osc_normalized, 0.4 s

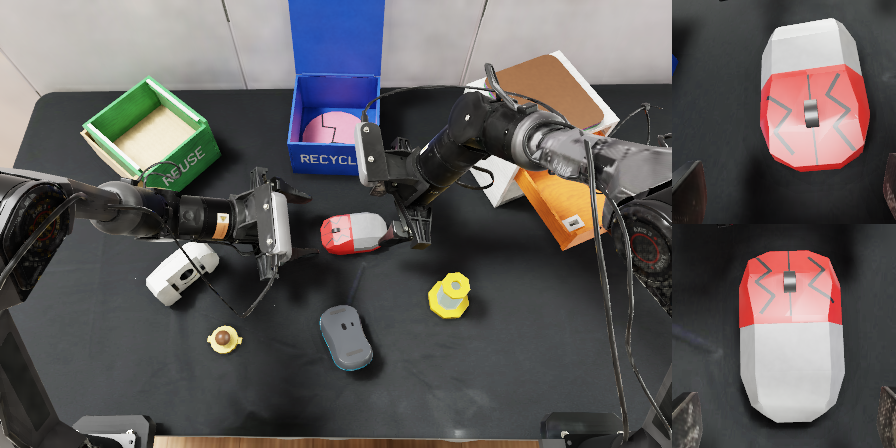R 334 -53 70, -5 46 -89, 99 11 0, 77. L 330 62 47, 21 -78 -58, -98 -13 -18, 78. Camera -1 -5 718, 44 3 -90, 0 -100 -3

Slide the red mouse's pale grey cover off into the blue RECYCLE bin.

[0.001, -0.001, -0.003, 0.000, 0.000, 0.000, -0.56, -0.024, -0.039, -0.043, -0.131, 0.136, -0.021, -0.56]
